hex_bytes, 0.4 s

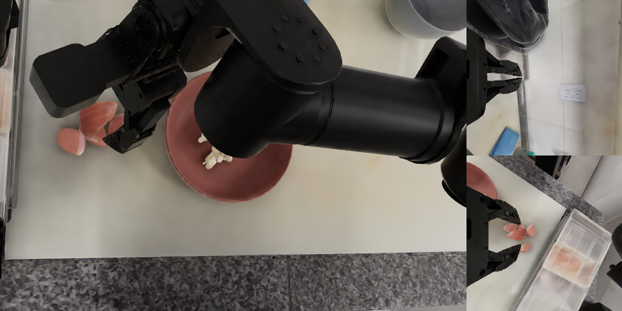R 63 663 178, -21 97 -13, -53 0 85, 58. L -61 527 337, 6 28 96, 100 2 -7, 4. Camera 716, 33 92 20, 94 -34 0

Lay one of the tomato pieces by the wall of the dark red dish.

7FD7F38548068057FF615800800800800800800F5C
